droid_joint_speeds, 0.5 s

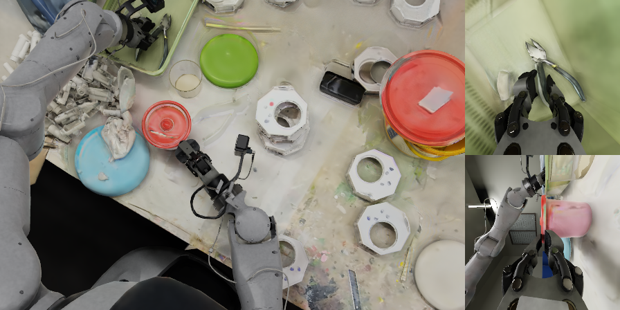R joints -66 -99 48 -49 4 -22 35, 353 248 96, 24 97 0, 0 0 -100, 5. L joints 26 -46 -2 -29 10 -29 -22, 542 506 21, 49 -13 -86, -26 -97 0, 16. Camera 236 20 1167, 15 11 -98, 59 -81 0

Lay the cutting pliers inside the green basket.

[0.00, 0.00, 0.00, 0.01, 0.00, -0.01, 0.00, 1.00, 0.00, -0.01, 0.00, 0.01, 0.00, -0.01, 0.00, 1.00]
